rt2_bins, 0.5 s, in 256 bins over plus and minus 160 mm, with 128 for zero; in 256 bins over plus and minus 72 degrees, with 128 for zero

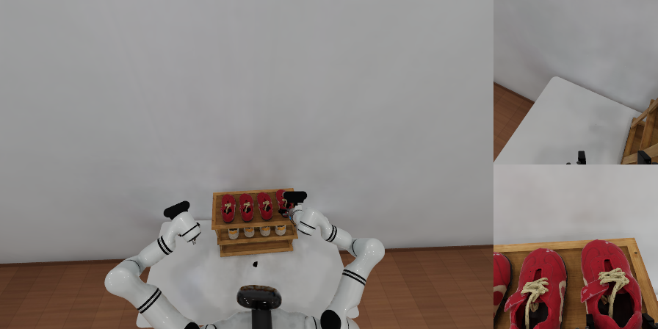R 486 -188 438, 64 1 -77, 1 -100 0, 57. L 403 283 460, 45 22 -86, 44 -90 0, 61. Camera -85 46 1366, 70 -4 -72, -6 -100 -1

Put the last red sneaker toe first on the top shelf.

0 128 128 123 128 128 128 187 128 128 128 128 128 128 0
